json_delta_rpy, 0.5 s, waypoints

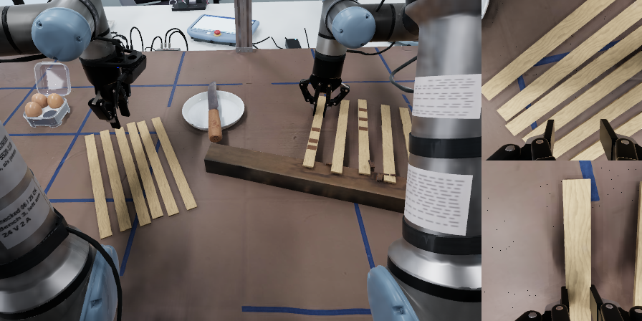R 607 -209 23, -14 4 -99, -27 -96 0, 23. L 480 306 109, -1 1 -100, -98 22 1, 45. Camera -149 -14 601, 70 3 -71, 2 -100 -3

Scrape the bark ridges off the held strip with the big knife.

{"right": {"position": {"x": 25.2, "y": -9.6, "z": 85.0}, "rotation": {"roll": -1.1, "pitch": -4.6, "yaw": 12.5}, "grip": 0.00}, "left": {"position": {"x": 51.6, "y": -99.2, "z": 20.0}, "rotation": {"roll": 0.3, "pitch": -0.1, "yaw": 44.8}}}
